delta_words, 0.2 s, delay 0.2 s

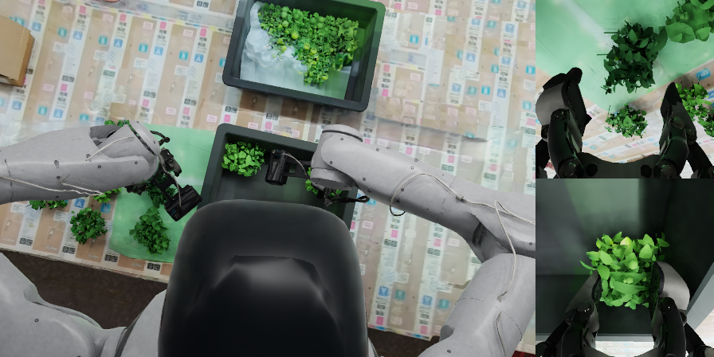R 122 1218 197, 0 100 0, 23 0 97, 47. L -236 1186 197, 1 100 1, -76 1 -65, 76. Camera 1276, 0 99 16, 100 0 0

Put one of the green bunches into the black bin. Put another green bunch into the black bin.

R left 1 down 4 away 2 tipaway 0 open 11 L left 2 up 1 tipaway 0 open 1
